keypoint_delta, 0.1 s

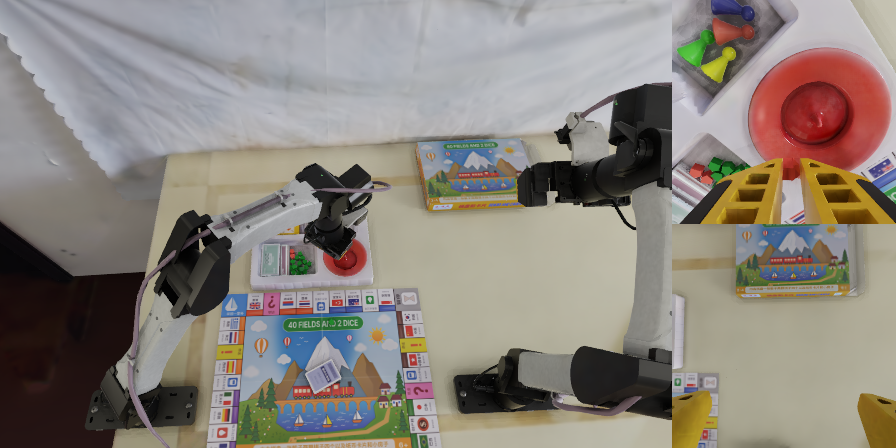R 369 554 399, -2 88 47, 100 1 4, 94. L -4 809 421, 7 100 4, 79 -3 -61, 9. Camera 874, 0 86 51, 100 0 0

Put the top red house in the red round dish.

R500500500 L531532494489502499489501480
